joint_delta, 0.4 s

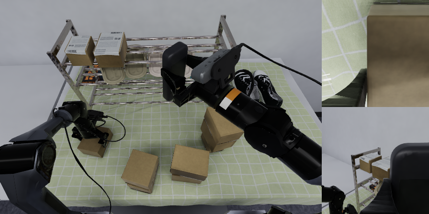R joints 43 70 -74 3 6 -3, 297 -19 484, 73 69 1, 69 -73 0, 62. L joints 2 106 -66 2 60 16, 311 327 44, -12 3 -99, -24 -97 0, 99. Camera -5 7 749, 58 3 -82, 0 -100 -3

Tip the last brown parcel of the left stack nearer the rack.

R500500500500500500459 L499506498505508496501
